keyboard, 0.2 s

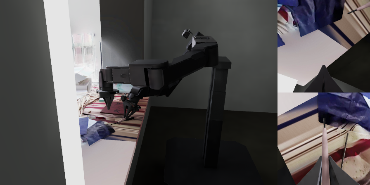R -74 636 1319, -40 78 -47, -75 1 66, 11. L -154 504 1155, 2 98 -17, 89 6 45, 0. Camera 686, 0 34 94, 100 0 0

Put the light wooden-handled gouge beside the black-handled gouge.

R> f10 s11 q2 x11
